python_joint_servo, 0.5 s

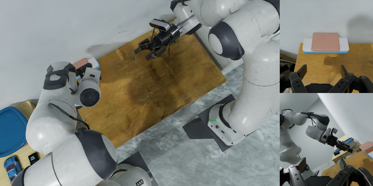R joints 9 33 -14 -123 83 72 -122, 457 -61 223, -16 98 11, 80 19 -57, 87. L joints 3 12 -4 -138 113 179 -114, 527 220 107, 53 -1 -85, 0 -100 1, 88. Camera 125 140 1103, 20 -12 -97, -51 -86 0
right.servo_j([0.150, 0.570, -0.252, -2.152, 1.454, 1.260, -2.125])
right.gripper.move(0.087)
left.servo_j([0.048, 0.208, -0.069, -2.403, 1.977, 3.121, -1.993])
left.gripper.move(0.088)

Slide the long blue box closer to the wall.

right.gripper.move(0.088)
left.servo_j([0.045, 0.210, -0.069, -2.406, 1.975, 3.109, -1.992])
